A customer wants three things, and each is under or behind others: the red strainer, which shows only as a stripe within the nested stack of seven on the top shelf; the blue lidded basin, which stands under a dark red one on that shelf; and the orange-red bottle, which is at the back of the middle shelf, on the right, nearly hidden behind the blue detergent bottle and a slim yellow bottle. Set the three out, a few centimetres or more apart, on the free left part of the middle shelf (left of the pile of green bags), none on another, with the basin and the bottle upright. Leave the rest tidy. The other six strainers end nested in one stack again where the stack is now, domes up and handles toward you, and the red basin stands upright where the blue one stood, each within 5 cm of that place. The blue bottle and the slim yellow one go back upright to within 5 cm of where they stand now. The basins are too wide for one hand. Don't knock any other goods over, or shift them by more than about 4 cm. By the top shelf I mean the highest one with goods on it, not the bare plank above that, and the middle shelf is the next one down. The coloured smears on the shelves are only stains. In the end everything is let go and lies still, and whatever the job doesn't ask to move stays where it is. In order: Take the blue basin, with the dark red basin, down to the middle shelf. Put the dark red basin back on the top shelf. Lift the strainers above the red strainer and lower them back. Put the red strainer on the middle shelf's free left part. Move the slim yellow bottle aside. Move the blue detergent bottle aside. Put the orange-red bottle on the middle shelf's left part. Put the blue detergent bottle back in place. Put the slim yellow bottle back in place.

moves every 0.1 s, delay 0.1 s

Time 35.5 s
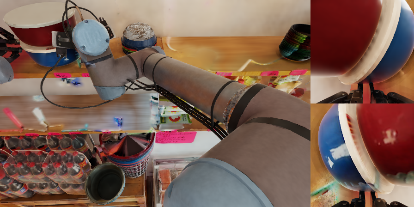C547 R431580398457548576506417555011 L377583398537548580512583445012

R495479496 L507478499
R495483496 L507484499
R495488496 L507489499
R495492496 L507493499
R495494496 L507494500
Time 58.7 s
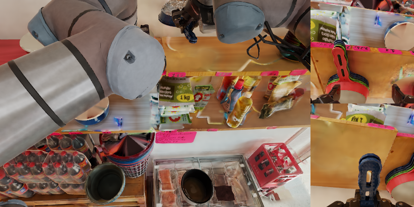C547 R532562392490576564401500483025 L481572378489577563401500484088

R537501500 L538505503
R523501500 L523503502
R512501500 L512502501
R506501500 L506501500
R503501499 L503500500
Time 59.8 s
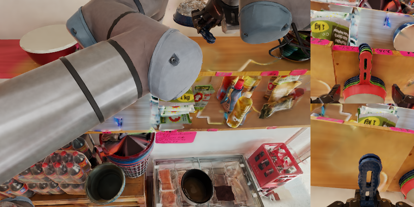C547 R541562392490577564401500483025 L491573379489577563401500484088

L497515516500499500462
L495525527500499499462
L494534536
L494535536500499500477
L494533535500500500493
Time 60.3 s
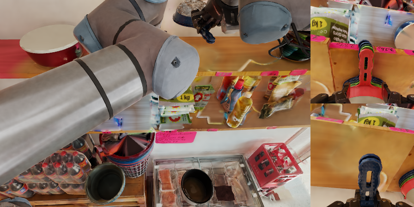C547 R541562392490577564401500483025 L489580387489577563401500483050

L496525525
L497517517
L498510509500500500460
L499506505500500500460
L499504502500500500460
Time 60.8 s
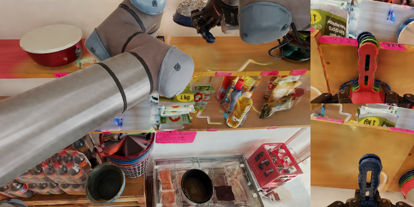C547 R541562392490577564401500483025 L489585392489577563401500483043

L499503501
L499502501500500500465
L500501500500500500477
L500501500500500500477
L500491500500500500477
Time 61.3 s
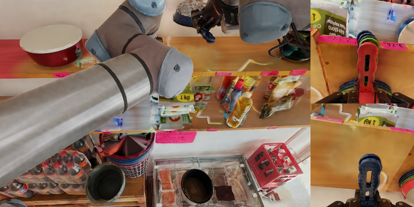C547 R541562392490577564401500484025 L488585392489577563401500483024

L500481499
L500465499
L500451500
L495447496
L491448492
L479458483
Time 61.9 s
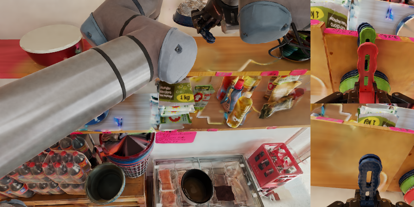C547 R541562392490576564401500484025 L488575392489577563401500483024

L469467474
L467477472
L467485472
L476491479
L484494486
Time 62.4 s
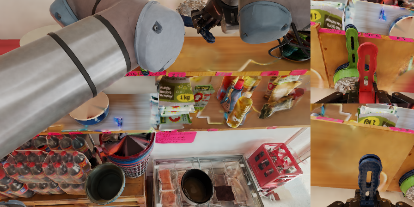C547 R541562392490576564401500483025 L479567384489577563401500483024

L491496492
L495497496
L498497498
L500498499
hold
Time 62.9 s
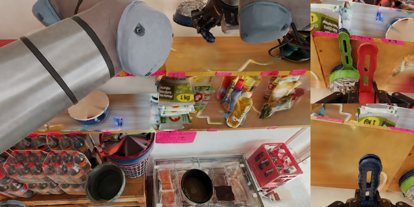C547 R541562392490576564401500483025 L477566383489577563401500483024

hold
L502500501
L502500501
L502500501
L501501501
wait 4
L498500490500498500490
L496500480500497500490
L492500458500494500490
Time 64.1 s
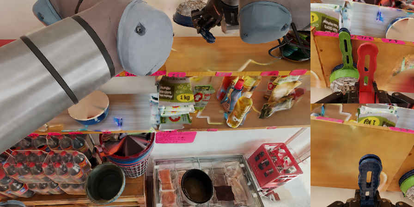C547 R541562392490576564401500483025 L478566382489576564402500483024

L488499440500492500490
L484500419500489500490
L481500405500488500490
L477502395500486500490
L474504390500485500490
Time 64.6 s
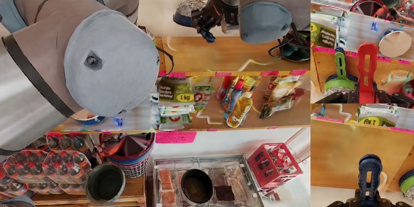C547 R541562392490576564401500483025 L474566357482577561404500471024

L465512397500483500490
L457520404500482501490
L443534422500480501490
L432546437500479501490
R491500500 L420559455501478501490
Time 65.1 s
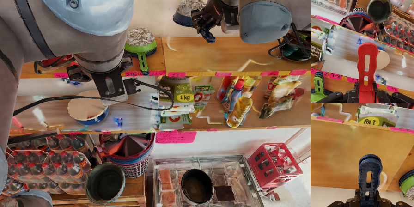C547 R541562392490576564401500483025 L461573330470577557412500453024

R482500500 L413569468500477500490
R462501499 L408576477500477500490
R446501499 L405580482500477500490
R429501499 L406584486500479500490
R418501498 L409587488500480500490
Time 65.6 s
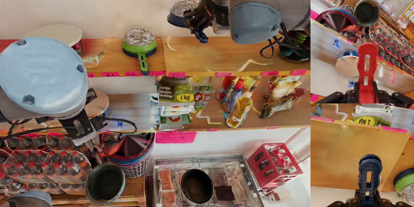C547 R529562392490577563401500483025 L434596322458577548425500434024

R410501498 L413592492500483500490
R406502497 L418596494500486500490
R407502497 L423601498500490500490
R410502497 L428604500500493500490
R424507497 L432607503500496500490
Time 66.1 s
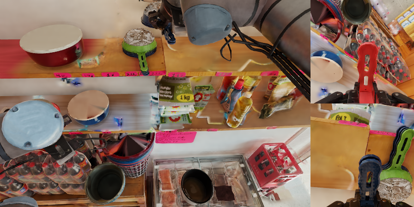C547 R505563391490577564401500483025 L412621321452577542434500425024

R437512497 L434608504
R456525498 L435606512
R471535499 L437600518
R483531500 L449577516
R491538500 L450567528500502500490
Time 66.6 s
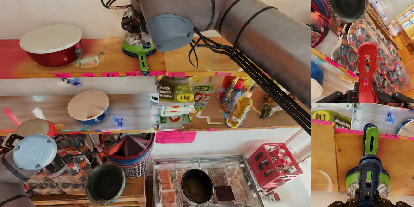C547 R489570390490576564401500483024 L393654326451577542435500424024

R495528500 L461548524
R497534500 L458548537
R498532500 L456543555500503500490
R499532500 L453540572500504500490
R499528500 L452535588501505500490
